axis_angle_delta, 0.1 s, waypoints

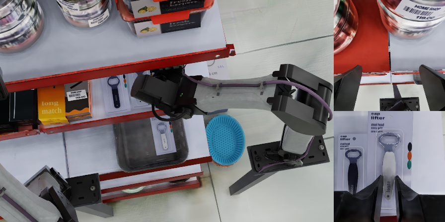R 257 -24 391, 82 -5 -58, -6 -100 1, 18. L 187 349 733, 85 -1 -53, -3 -100 -2, 87. Camera -152 52 1430, 28 -5 -96, -18 -98 0

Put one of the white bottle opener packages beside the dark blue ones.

right position: -0.4 1.3 -3.4; rotation: 0.38 0.77 0.51 5.0; gripper: 0.0
left position: 0.0 0.0 0.0
